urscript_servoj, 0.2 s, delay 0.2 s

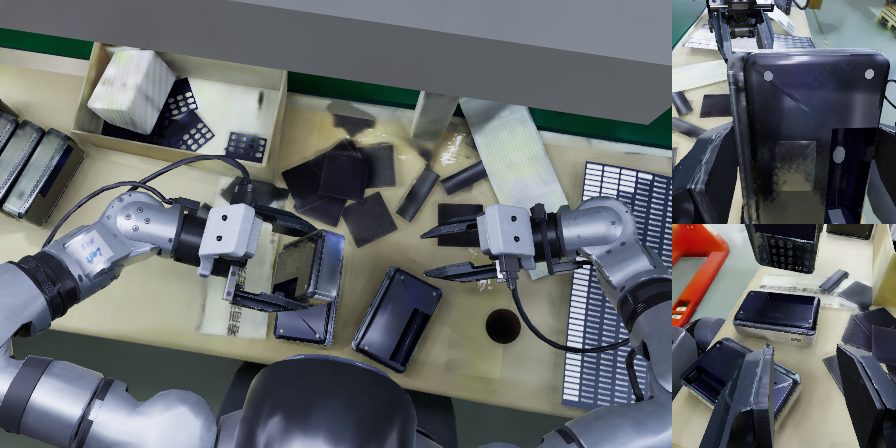R joints -78 -69 102 10 77 -34 68, 227 -71 114, -25 91 -33, 97 25 -4, 34. L joints -86 97 -107 -26 -75 -21 -49, 185 59 149, -6 -97 -25, -99 3 12, 70. Camera 94 12 935, 18 3 -98, 16 -99 0
servoj([-1.3565, -1.2072, 1.7800, 0.1694, 1.3452, -0.5903, 1.1897]) # right
rq_move(147) # right
servoj([-1.5031, 1.6943, -1.8712, -0.4504, -1.3091, -0.3606, -0.8587]) # left
rq_move(30) # left

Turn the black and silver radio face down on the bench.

servoj([-1.4104, -1.1250, 1.7742, 0.2922, 1.2708, -0.5871, 1.2259]) # right
rq_move(148) # right
servoj([-1.5268, 1.7583, -1.8718, -0.4024, -1.2298, -0.3049, -0.9318]) # left
rq_move(69) # left
